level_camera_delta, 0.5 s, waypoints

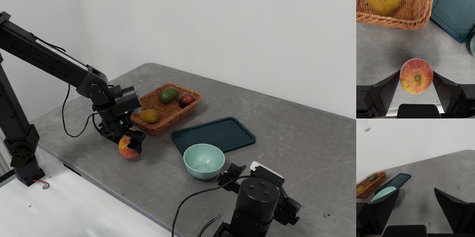R 189 460 400, 42 26 87, 84 26 -48, 87. L -157 540 607, 22 96 17, 82 -9 -56, 72. Camera 585, 0 58 82, 100 1 0

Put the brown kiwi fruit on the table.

L500499502501499500513
